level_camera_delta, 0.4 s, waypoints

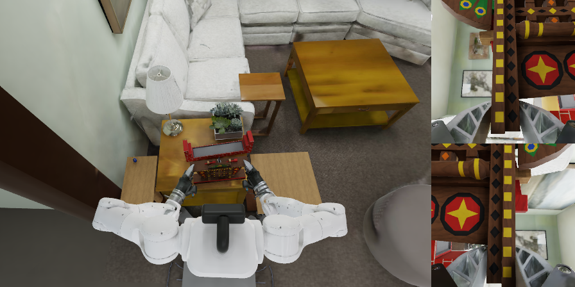R 159 1179 551, -45 2 90, 0 -100 3, 22. L -143 1179 516, 40 2 92, 1 100 -3, 22. Camera 1389, -1 87 50, 100 1 0

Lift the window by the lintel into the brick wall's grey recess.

R506452614503494500478 L507452599503495500478
